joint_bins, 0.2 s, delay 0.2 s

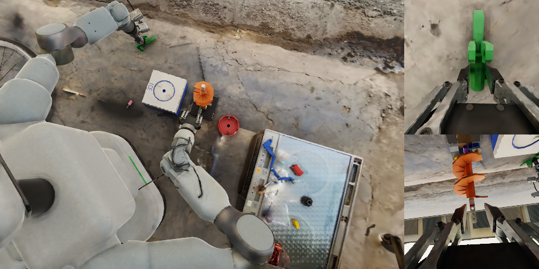R joints 17 60 -100 118 -95 -18 -51, 423 75 322, 66 56 -50, -61 79 7, 34. L joints 33 -41 15 -29 -33 36 37, 406 622 27, 12 -1 -99, -7 -100 0, 26. Camera 319 -126 1253, 6 9 -99, 83 -56 0

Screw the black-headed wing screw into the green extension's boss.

120 105 144 118 162 133 186 87 162 152 106 76 100 126 115 0
